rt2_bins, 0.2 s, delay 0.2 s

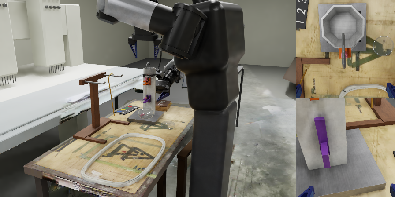R 339 -173 70, -1 95 -31, 100 1 0, 79. L 292 -41 318, 4 -17 -99, -98 -19 0, 91. Camera -344 993 497, 49 -82 -30, -86 -52 0

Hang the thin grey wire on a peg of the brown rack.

0 128 128 128 128 128 128 74 128 127 126 128 128 128 127
